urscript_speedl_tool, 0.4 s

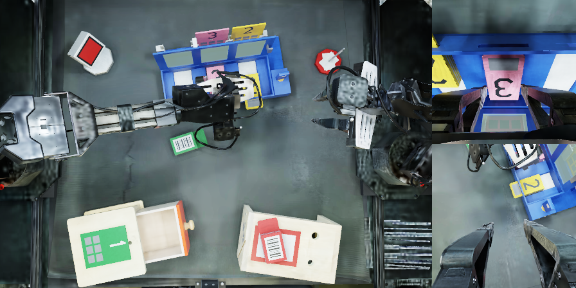R 216 654 99, -62 78 6, 14 3 99, 36. L 19 820 202, -5 90 42, -99 1 -14, 44. Camera 853, 2 100 5, 100 -2 0

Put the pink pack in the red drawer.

speedl(in_tool([0.000, 0.000, 0.000, 0.00, 0.00, 0.00]), a=5) # right
rq_move(107) # right
speedl(in_tool([-0.027, 0.008, -0.083, 0.01, 0.02, 0.04]), a=5) # left
rq_move(125) # left
